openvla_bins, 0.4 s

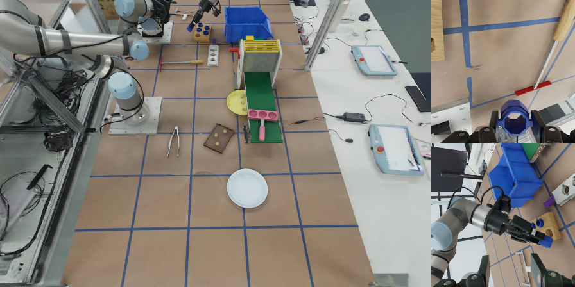R -209 -675 1119, 51 -42 75, -24 76 60, 48. L -148 -741 1407, -63 67 39, 13 59 -80, 39. Camera 998, -1 -50 -87

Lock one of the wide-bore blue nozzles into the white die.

128 128 128 128 128 128 141 129 126 116 123 115 131 0
